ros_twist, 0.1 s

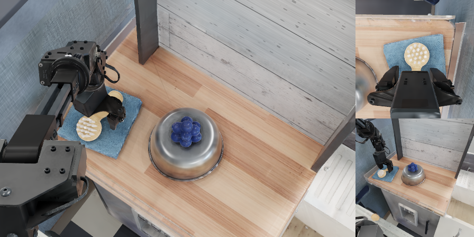R 281 184 36, -2 -2 -100, -4 100 -2, 55. Camera 80 -107 779, 32 23 -92, 58 -81 0

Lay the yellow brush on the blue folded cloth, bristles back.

twist: {linear: {x: -0.010, y: -0.002, z: 0.159}, angular: {x: -0.07, y: 0.08, z: -0.03}}
gripper: {position: 0.056}
